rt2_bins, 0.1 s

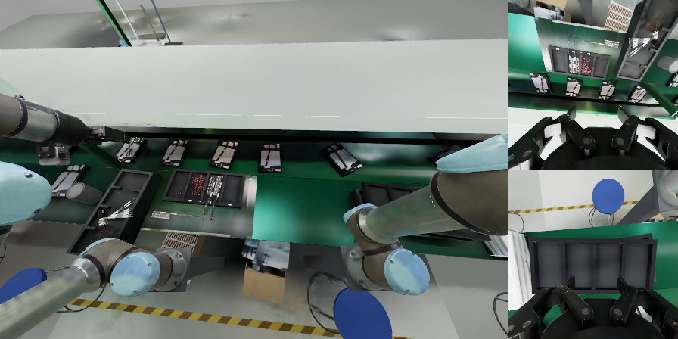R 239 -753 259, 0 0 -100, 19 98 0, 88. L 374 474 543, 46 1 -89, -2 100 0, 87. Camera 43 9 916, 49 4 -87, -1 -100 -5

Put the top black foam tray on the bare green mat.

0 128 127 117 128 128 128 0 128 128 128 128 128 128 0
